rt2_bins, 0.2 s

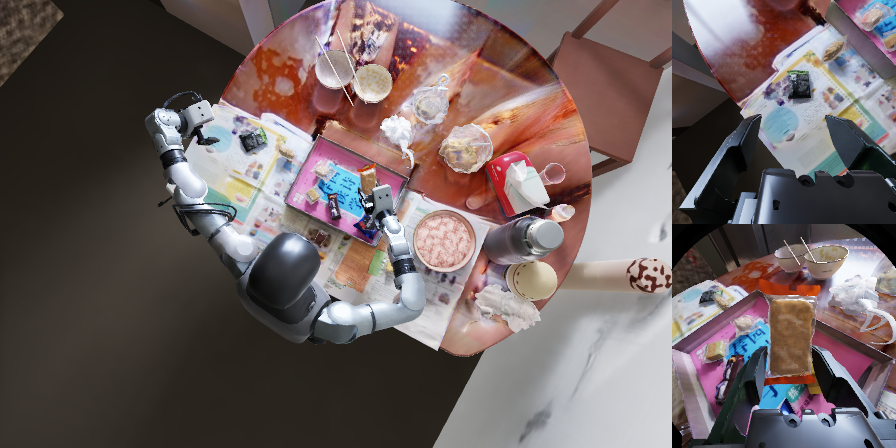R 351 -15 84, 48 74 -48, 77 -61 -17, 46. L 239 432 154, 46 -29 -84, -57 -82 -3, 72. Camera 87 -80 1320, 10 7 -99, 56 -83 0

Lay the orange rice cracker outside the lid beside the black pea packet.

0 125 171 130 125 133 140 126 128 128 128 128 128 128 30
